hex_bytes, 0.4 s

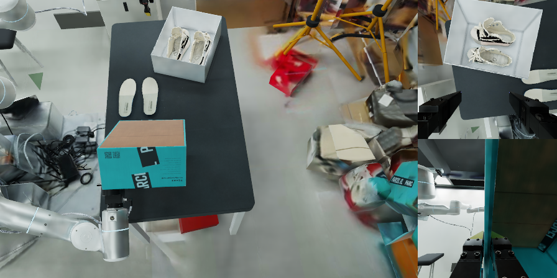R -377 1178 510, -7 -33 94, 100 0 7, 7. L -290 1097 1302, 0 100 5, -8 5 -100, 84. Camera 1392, 0 89 46, 100 0 0

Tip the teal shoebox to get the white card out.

8B19308977F656B7FBFFF800800800800800800000
